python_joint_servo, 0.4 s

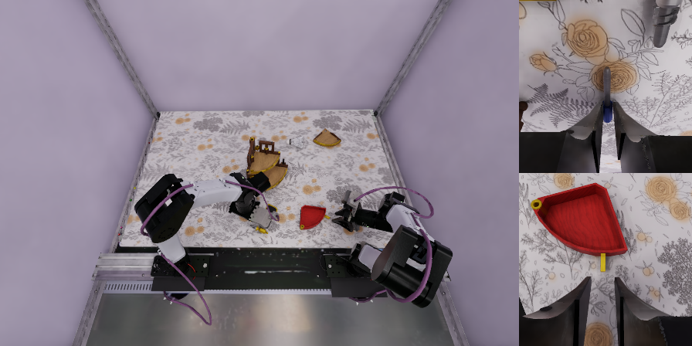R joints -32 67 24 -53 -59 -98, 168 -259 49, 40 76 -51, 89 -46 0, 25. L joints -50 102 59 -48 0 66, 204 113 13, 0 1 -100, -89 45 0, 10. Camera -121 10 858, 51 2 -86, 1 -100 -2
right.servo_j([-0.555, 1.175, 0.415, -0.932, -1.032, -1.705])
right.gripper.move(0.025)
left.servo_j([-0.879, 1.779, 1.029, -0.830, -0.007, 1.158])
left.gripper.move(0.010)

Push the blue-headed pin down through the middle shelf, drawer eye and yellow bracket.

right.gripper.move(0.026)
left.servo_j([-0.881, 1.777, 1.031, -0.835, -0.001, 1.151])
left.gripper.move(0.023)
